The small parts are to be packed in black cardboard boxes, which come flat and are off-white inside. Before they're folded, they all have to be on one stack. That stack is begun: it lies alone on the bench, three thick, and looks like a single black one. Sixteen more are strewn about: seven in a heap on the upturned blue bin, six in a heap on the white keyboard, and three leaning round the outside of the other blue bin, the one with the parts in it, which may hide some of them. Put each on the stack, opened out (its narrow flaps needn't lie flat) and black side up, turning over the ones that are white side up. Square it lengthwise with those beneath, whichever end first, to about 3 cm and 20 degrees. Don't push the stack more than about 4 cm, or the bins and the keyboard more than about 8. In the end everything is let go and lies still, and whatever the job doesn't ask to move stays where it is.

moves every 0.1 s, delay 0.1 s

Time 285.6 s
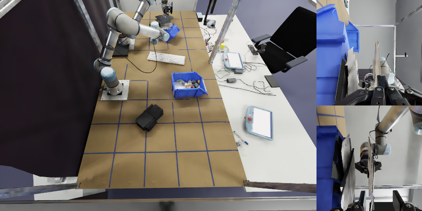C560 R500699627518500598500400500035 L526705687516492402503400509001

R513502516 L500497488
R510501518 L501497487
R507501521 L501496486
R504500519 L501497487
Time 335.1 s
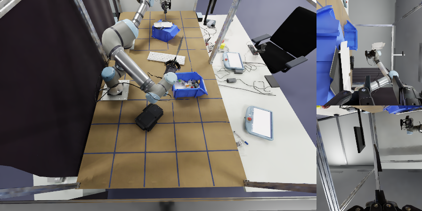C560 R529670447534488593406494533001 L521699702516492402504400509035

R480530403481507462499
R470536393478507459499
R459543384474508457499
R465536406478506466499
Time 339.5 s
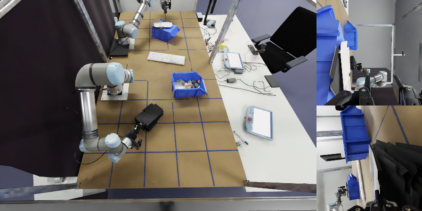C560 R467730340549527583482596479001 L521699702516492402504400509035

R499504500489500510527
R496502496483500515520
R492501493479500518505
R489500489483500515500
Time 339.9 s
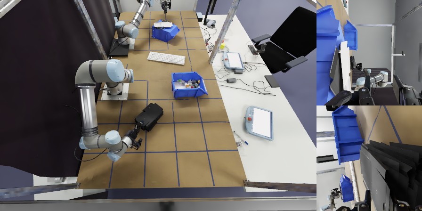C560 R466731340547537580475593472028 L521699702516492402504400509035

R486500486488500510500
R485499484493500506500
R485499484497500503500
R485499484
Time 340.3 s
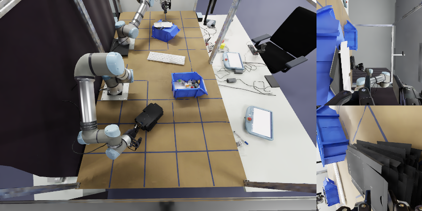C560 R463732337543550575466586462028 L521699702516492402504400509035

R488499486
R490494490
R492488492
R493483493
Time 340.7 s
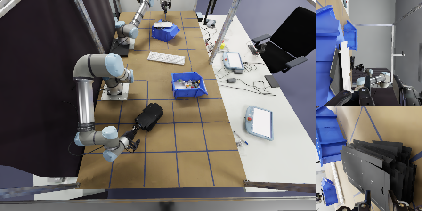C560 R461731333542551575466585461028 L521699702516492402504400509035

R493479494
R493477494
R494475494
R495480495
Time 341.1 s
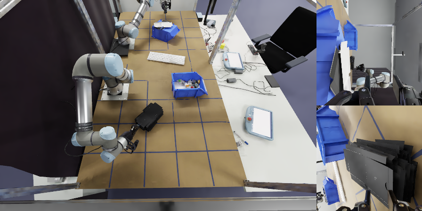C560 R459727332542551575466586461028 L521699702516492402504400509035

R496485496
R497491497
R498494498
R499496499
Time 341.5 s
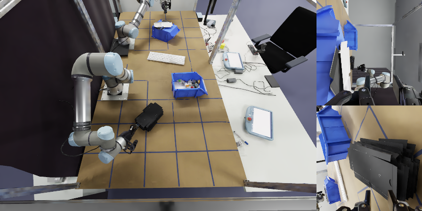C560 R458723331542551575466586461028 L521699702516492402504400509035

R499497500
R499498500
hold
hold
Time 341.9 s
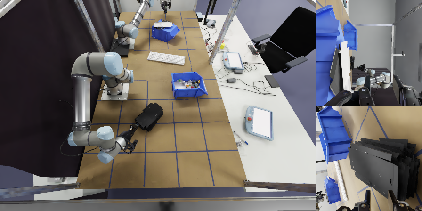C560 R458723331542551575466585461028 L521699702516492402504400509035

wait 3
R502501502
R508500507502500502500
R518499516504501504500
R530497527507501507500
R542496540510501511500
R552494553513501514500
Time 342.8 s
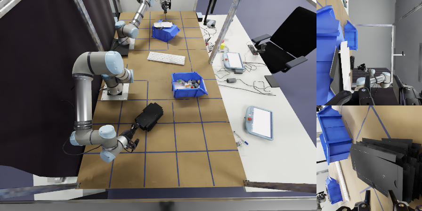C560 R461722334541550576463585463028 L521699702516492402504400509035

R560493566515501518500
R565492579517501522500
R568491591519501525500
R568489603520501529500
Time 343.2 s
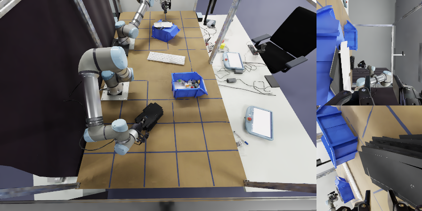C560 R475721348535546581451583474028 L521699702516492402504400509035

R566488614520501532500
R549491590515500525500
R545491597515500527500
R541490604515499530500
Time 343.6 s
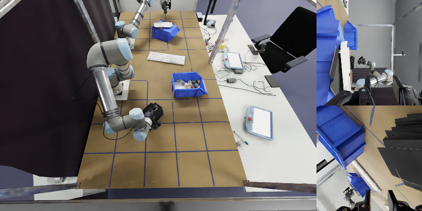C560 R490718373525541588432572486028 L521699702516492402504400509035

R539489618516498535500
R529491596512498529500
R524491603512498531500
R518490609511497534500
